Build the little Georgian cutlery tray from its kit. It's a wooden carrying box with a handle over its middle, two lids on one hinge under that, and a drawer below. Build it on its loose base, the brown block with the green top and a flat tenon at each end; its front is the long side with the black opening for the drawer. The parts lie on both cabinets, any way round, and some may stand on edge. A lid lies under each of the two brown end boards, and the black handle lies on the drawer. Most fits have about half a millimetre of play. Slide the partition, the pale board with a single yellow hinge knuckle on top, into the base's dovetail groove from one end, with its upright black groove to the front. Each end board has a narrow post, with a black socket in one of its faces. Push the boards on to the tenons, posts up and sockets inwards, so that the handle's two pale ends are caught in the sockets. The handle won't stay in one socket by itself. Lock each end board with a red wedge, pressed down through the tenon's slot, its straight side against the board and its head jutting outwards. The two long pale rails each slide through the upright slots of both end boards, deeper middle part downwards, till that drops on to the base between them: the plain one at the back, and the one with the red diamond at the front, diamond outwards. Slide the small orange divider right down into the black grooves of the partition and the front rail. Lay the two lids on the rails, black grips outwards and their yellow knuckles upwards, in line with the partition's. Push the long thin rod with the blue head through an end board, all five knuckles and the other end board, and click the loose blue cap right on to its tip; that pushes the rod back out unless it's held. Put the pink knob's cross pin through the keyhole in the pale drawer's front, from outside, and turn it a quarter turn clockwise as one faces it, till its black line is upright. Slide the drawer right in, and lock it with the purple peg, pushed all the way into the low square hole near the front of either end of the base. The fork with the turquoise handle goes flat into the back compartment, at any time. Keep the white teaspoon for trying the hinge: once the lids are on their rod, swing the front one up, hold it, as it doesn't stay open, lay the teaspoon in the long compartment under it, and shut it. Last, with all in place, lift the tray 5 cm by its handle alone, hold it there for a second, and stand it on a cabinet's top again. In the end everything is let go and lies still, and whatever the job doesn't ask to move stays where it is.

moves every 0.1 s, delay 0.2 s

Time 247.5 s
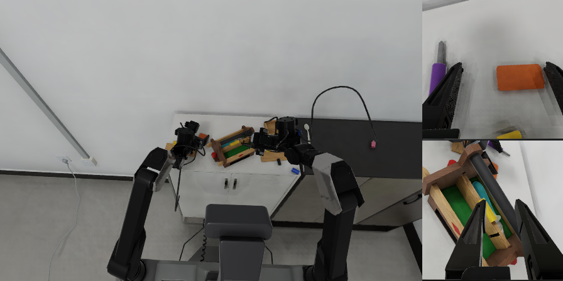C556 R532690386418540541517449584031 L490725419535543583592499461081

L505508498
L505509498
L504508499
L503507498
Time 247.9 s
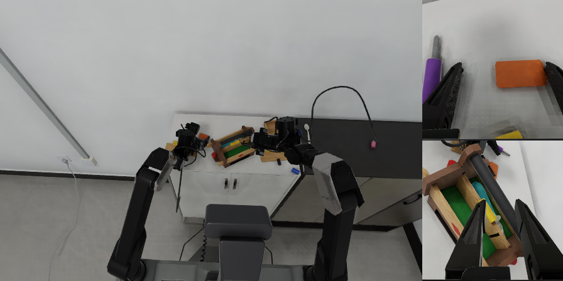C556 R532690386418540541517449584031 L490727419535543583592500461081

L503506498
L503506498
L503506498
L503506498
